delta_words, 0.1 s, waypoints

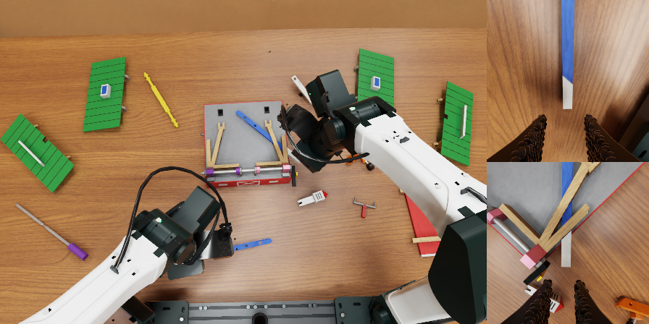R 134 677 273, -20 97 16, 66 1 76, 18. L -119 728 59, 1 100 -2, 20 -2 -98, 33. Camera 789, 0 94 35, 100 0 0

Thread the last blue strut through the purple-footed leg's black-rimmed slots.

R down 1 near 1 tipaway 0 close 1 L left 9 down 6 near 5 tipaway 1 ccw 1 tipleft 2 open 1
